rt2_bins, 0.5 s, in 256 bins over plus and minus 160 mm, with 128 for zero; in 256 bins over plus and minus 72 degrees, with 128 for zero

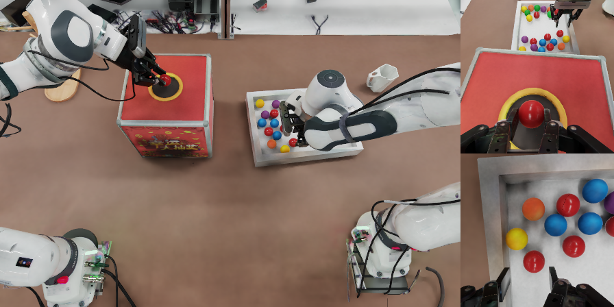R 357 -288 96, -1 1 -100, 100 1 -1, 50. L 486 178 329, 0 -59 -81, -100 -1 1, 34. Camera -73 23 1027, 38 -5 -92, -9 -100 2

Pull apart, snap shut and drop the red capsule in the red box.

0 128 128 127 128 128 128 106 128 128 128 128 128 128 255
